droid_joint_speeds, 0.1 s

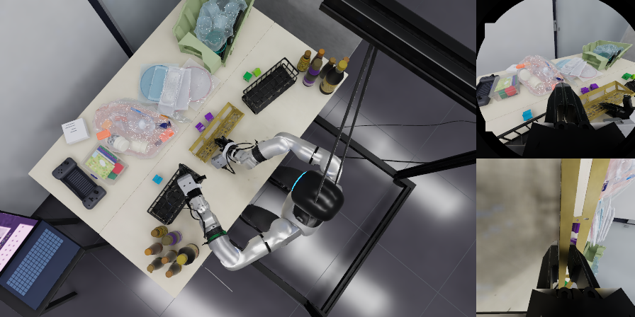R joints -93 -7 107 32 62 50 -18, 409 2 31, 78 0 -63, 63 -1 78, 10. L joints -77 83 -79 0 -93 -2 -2, 420 174 209, 90 -39 -20, -40 -92 0, 0. Camera 157 174 1410, 10 -12 -99, -78 -62 0

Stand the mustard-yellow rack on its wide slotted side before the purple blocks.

[0.06, 0.00, 0.01, 0.03, -0.03, -0.04, -0.04, 1.00, 0.00, 0.00, 0.00, 0.00, 0.00, 0.00, 0.00, 1.00]
